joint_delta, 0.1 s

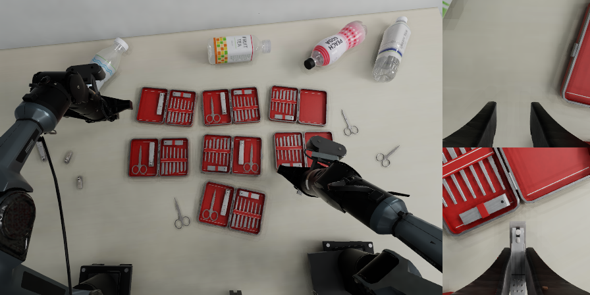R joints 30 86 -34 -11 39 67, 208 -217 57, 13 -9 -99, -48 -88 2, 13. L joints 2 120 -85 2 52 -7, 434 279 64, 15 1 -99, 4 -100 -1, 28. Camera 156 -4 702, 24 -1 -97, -9 -100 -1

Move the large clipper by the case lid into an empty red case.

R449505468519506378487 L561464553490474535499
